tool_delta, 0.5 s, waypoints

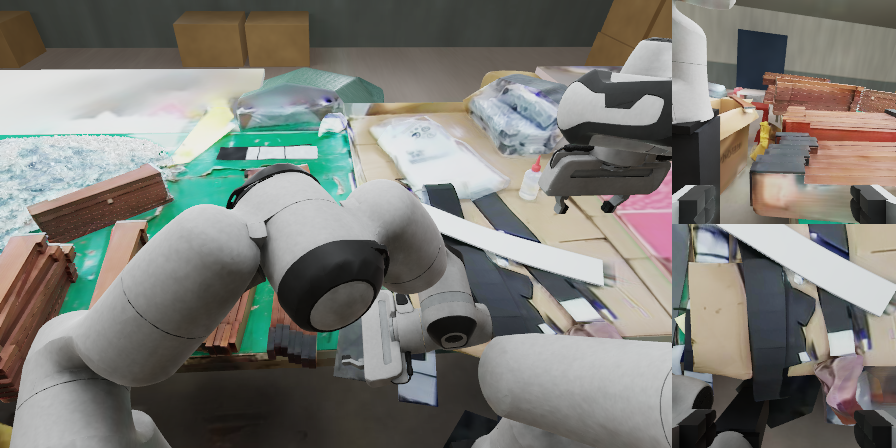R 464 434 565, -1 100 -3, 100 2 7, 78. L 33 716 467, -97 25 2, -1 -11 99, 78. Camera 800, 1 65 76, 100 -1 0

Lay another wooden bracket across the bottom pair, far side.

L496495564500499503499
